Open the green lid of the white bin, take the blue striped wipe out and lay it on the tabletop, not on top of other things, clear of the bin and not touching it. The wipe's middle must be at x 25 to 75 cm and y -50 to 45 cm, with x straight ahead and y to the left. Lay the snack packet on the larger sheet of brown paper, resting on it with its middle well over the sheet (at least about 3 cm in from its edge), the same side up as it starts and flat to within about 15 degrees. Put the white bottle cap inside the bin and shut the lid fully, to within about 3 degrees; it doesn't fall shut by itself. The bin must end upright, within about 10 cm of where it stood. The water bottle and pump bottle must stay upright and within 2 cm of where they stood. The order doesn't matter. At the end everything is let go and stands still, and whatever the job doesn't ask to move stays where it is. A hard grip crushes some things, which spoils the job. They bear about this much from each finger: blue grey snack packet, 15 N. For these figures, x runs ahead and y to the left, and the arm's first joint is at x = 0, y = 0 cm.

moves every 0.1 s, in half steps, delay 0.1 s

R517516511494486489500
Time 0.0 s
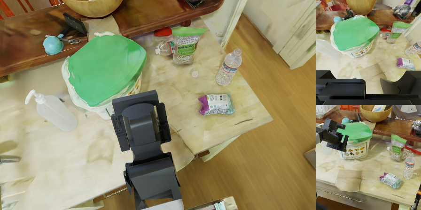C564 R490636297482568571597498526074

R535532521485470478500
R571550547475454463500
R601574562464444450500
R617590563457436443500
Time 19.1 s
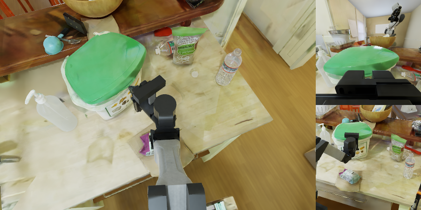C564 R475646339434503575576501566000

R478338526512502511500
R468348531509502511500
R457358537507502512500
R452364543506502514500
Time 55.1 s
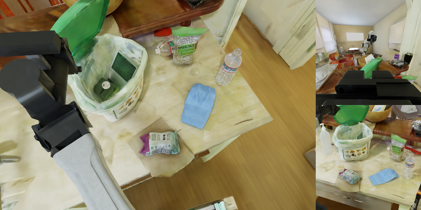C564 R447594338489496599599502511000

R547668464452492490500
R540670466452492490500
R536672468450492492500
R526658469454492493500
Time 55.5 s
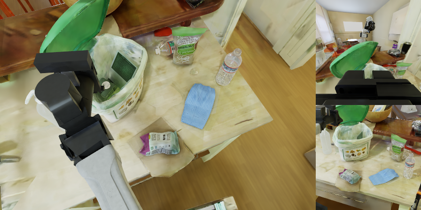C564 R456612333489514598599501511000

R520644472457492493500
R509620476464492494500
R505602477470494497500
R502592480476494497500
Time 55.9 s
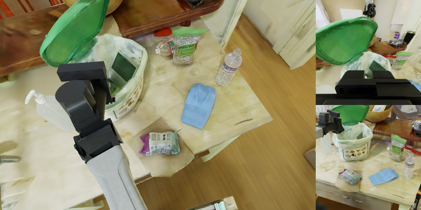C564 R460626331489527596599500512000

R504592481476496497500
R504580484479496496500
R502564486481496496500
R502556489484496496500
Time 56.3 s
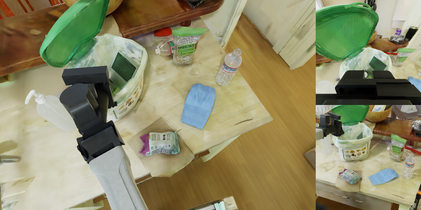C564 R460631330488531594599500512000

R501556487484496496500
R502556489484496496500
R501556487484496496500
R501550490484498496500
R501536493489498498500
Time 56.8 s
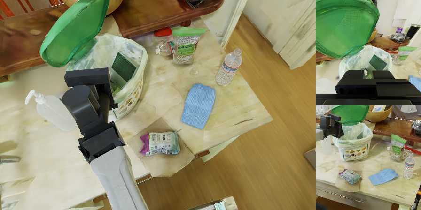C564 R460634330488534593599500513000

R500524497491498497500
R501520499494500497500
R500516500
R500514500
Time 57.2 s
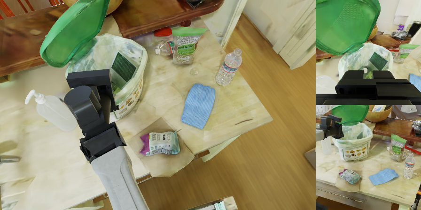C564 R460636329487536592599501514000

R499512501
R500506500
hold
hold
